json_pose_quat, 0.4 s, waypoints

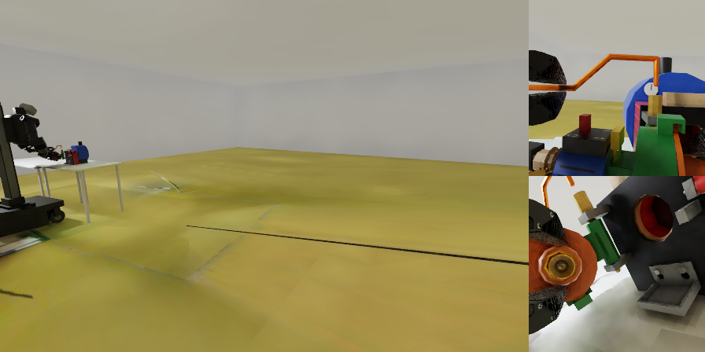R 310 -12 121, 69 68 -26, -47 13 -87, 50. L 372 128 208, 98 -21 0, -1 -3 -100, 8. Camera -1644 -3842 562, 90 38 -21, 39 -92 0
{"right": {"position": [0.310, -0.012, 0.121], "rotation": [0.597, -0.649, 0.459, -0.108], "gripper": 0.050}, "left": {"position": [0.372, 0.128, 0.208], "rotation": [0.435, -0.454, 0.543, -0.556], "gripper": 0.008}}

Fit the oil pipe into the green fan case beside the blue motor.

{"right": {"position": [0.311, -0.011, 0.124], "rotation": [0.600, -0.646, 0.460, -0.106], "gripper": 0.009}, "left": {"position": [0.375, 0.130, 0.197], "rotation": [0.437, -0.454, 0.543, -0.555], "gripper": 0.000}}
